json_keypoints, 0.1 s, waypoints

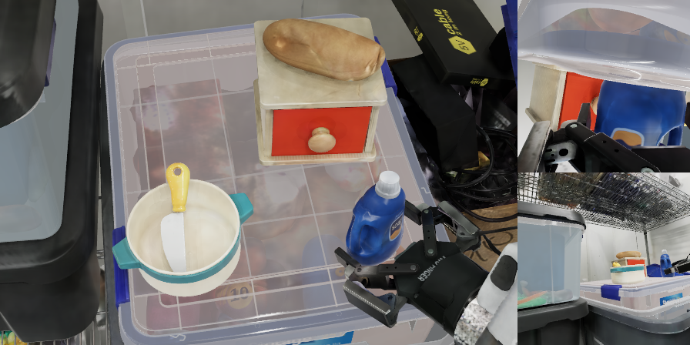R 641 -158 289, 82 52 -24, -56 81 -16, 85. Camera 147 4 1030, 62 -5 -79, -8 -100 0
{"arm": {"points": [543.0, -220.1, 317.6, 670.7, -199.9, 297.2, 611.6, -115.1, 280.0]}}

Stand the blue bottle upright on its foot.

{"arm": {"points": [522.0, -233.5, 323.2, 649.7, -213.2, 302.3, 590.4, -128.6, 284.9]}}
